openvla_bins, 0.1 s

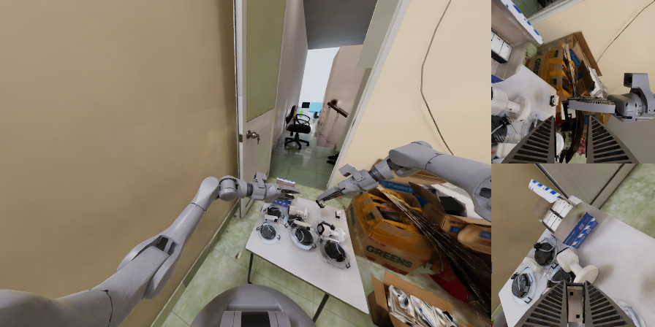R 395 186 718, -57 56 60, 82 29 50, 21. L 237 151 668, 92 16 36, 37 -68 -64, 41. Base. Camera 686, -1 -86 -50

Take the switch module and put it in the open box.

123 125 126 129 127 141 18 126 128 131 124 129 125 89 128 128 128
